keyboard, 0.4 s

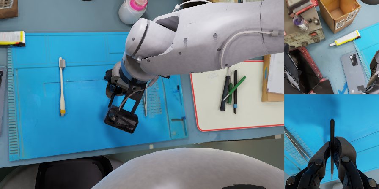R 204 793 150, -6 98 -18, -94 1 33, 6. L -158 633 205, 19 58 79, 97 1 -23, 121. Camera 852, 32 93 17, 95 -33 0

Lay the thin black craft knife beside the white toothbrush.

R> a45 f5 s9 k1 q12 x6
